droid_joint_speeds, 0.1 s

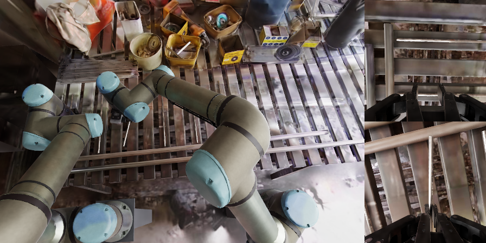R joints 134 -50 76 -117 -91 56, 429 268 60, 0 0 -100, 19 98 0, 8. L joints 92 -94 132 -129 -91 91, 370 473 95, 0 0 -100, 100 3 0, 39. Camera 13 50 976, 39 -3 -92, -7 -100 0

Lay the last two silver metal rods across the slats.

[0.01, 0.07, 0.01, -0.06, -0.03, -0.56, 1.00, 0.00, 0.00, 0.00, 0.00, 0.00, 0.00, 0.55]
